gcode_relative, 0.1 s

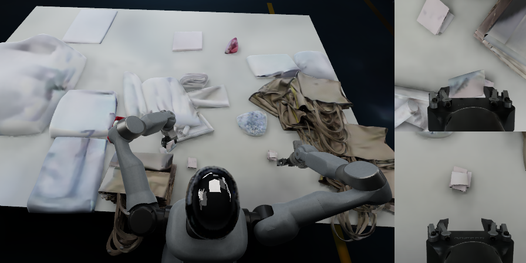R 413 -483 142, 25 -1 -97, 0 -100 1, 68. L 556 225 72, 0 0 -100, -56 83 0, 68. Camera -155 41 1343, 55 1 -84, 3 -100 2

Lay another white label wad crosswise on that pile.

T1 G91 G1 X0.0 Y0.0 Z0.0 A0.0 B0.0 C0.0 S68.9
T2 G91 G1 X-0.5 Y-4.0 Z-0.7 A0.0 B0.0 C-1.1 S64.9
